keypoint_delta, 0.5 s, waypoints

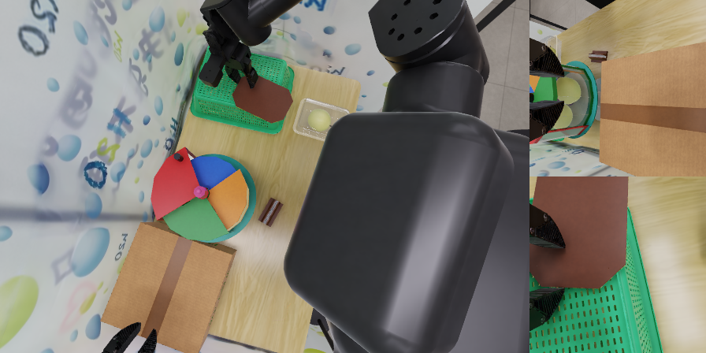R -64 849 450, 17 98 -9, -88 19 43, 46. L -242 593 -224, 25 82 52, -93 6 35, 27. Camera 973, 0 99 16, 100 0 0

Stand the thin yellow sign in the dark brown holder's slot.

R514501497497500497507500497 L500500500495501502503500499
